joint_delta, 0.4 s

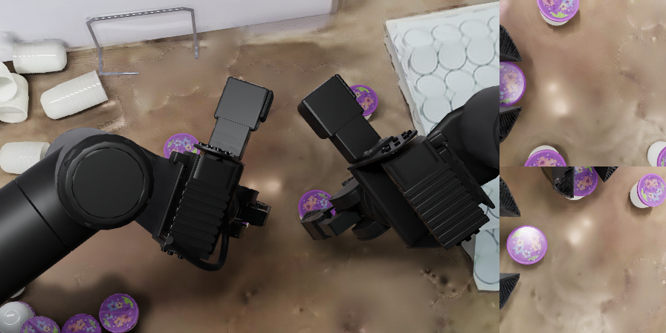R joints -42 -42 55 -112 -117 61 -68, 394 -93 88, 30 16 -94, 48 -88 0, 57. L joints -57 31 -74 -98 112 55 59, 426 27 60, 29 -18 -94, -53 -85 0, 47. Camera 157 61 828, 38 -8 -92, -19 -98 0

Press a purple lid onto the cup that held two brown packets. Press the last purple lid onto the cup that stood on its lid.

R500473489469471498482501 L506498496506486496490493
